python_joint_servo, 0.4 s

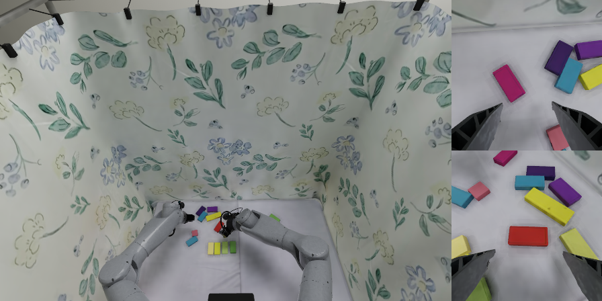R joints -23 -66 -7 -70 68 32 7, 511 39 55, 31 48 -82, 84 -54 0, 78. L joints 32 -44 -15 -73 -102 48 29, 546 253 65, 37 -7 -92, -9 -100 4, 58. Camera -40 -7 1254, 68 2 -73, 0 -100 -3
right.servo_j([-0.404, -1.153, -0.129, -1.225, 1.195, 0.566, 0.130])
right.gripper.move(0.078)
left.servo_j([0.558, -0.761, -0.266, -1.268, -1.782, 0.834, 0.511])
left.gripper.move(0.058)

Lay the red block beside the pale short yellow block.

left.servo_j([0.574, -0.854, -0.338, -1.198, -2.040, 0.712, 0.872])
left.gripper.move(0.054)
